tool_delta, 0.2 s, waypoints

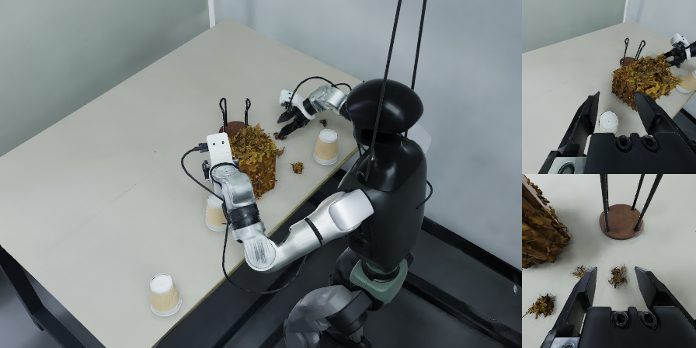R 63 1098 1208, -73 68 0, 1 2 100, 52. L -99 939 915, -20 50 84, 97 -1 24, 49. Camera 1145, 0 73 68, 100 0 0

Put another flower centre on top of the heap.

R500500500500500500499 L500490491502501500501
